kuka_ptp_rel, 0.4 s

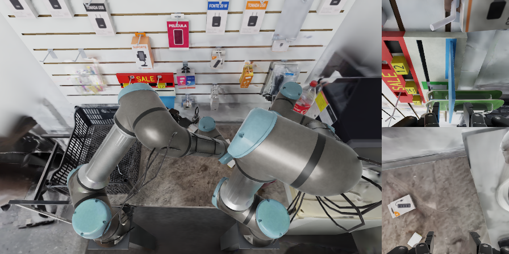R joints 58 -90 129 -134 -88 -202, 439 -410 291, 9 -1 -100, -18 -98 0, 52. L joints 30 -45 96 -49 -18 -274, 565 104 273, 66 75 1, 3 -1 -100, 37. Camera -128 -32 1162, 55 0 -83, 0 -100 0

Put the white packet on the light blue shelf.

R: GRIP(51.8)
L: PTP_REL {A1 -0.96, A2 -0.19, A3 0.37, A4 -0.29, A5 -0.96, A6 0.11}
L: GRIP(36.2)
